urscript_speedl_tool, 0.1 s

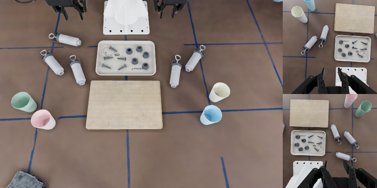R -267 588 625, 0 100 0, -100 0 -5, 63. L 136 593 660, 0 100 0, -100 0 -8, 51. Camera 809, 3 91 41, 100 -4 0

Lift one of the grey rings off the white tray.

speedl(in_tool([0.000, 0.000, 0.000, 0.00, 0.00, 0.00]), a=5) # right
rq_move(75) # right
speedl(in_tool([0.046, 0.101, 0.119, 0.01, -0.01, -1.11]), a=5) # left
rq_move(110) # left
